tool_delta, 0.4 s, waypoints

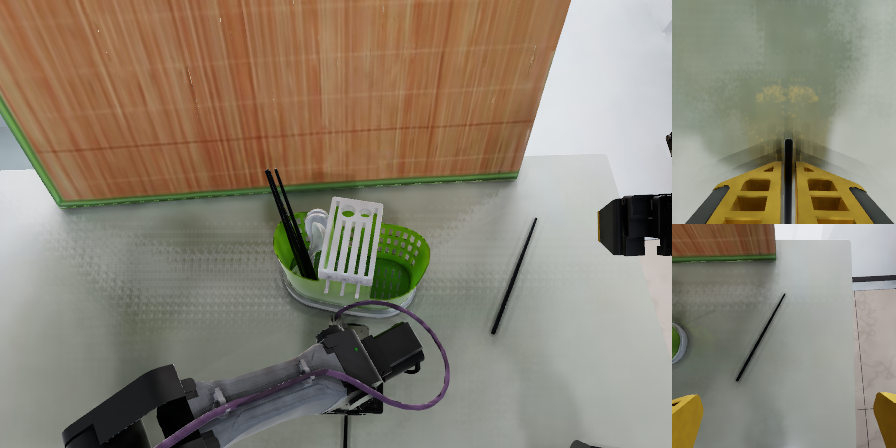R 365 534 263, -1 87 49, 100 -1 4, 93. L 12 837 111, 1 100 0, 100 -1 -5, 3. Camera 849, -1 90 44, 100 1 0

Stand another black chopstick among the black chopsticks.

R500500500 L491500475504501520497
